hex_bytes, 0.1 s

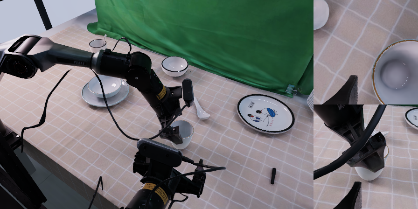R 48 459 308, 40 36 84, 91 -5 -41, 99. L 63 514 454, 47 88 -2, -6 0 -100, 98. Camera 604, 0 69 73, 100 0 0

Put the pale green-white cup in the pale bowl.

8008008008008008000007FF7FF82C800800800011
